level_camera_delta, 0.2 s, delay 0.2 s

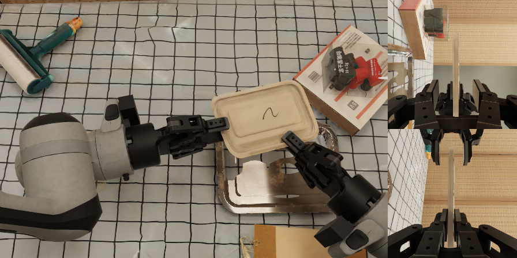R 169 643 247, -67 1 74, 0 -100 1, 7. L 42 644 272, 98 0 22, 0 -100 2, 40. Camera 786, 0 92 39, 100 0 0

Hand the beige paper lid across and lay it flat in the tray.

R500500500500500500493 L502498504502499500460
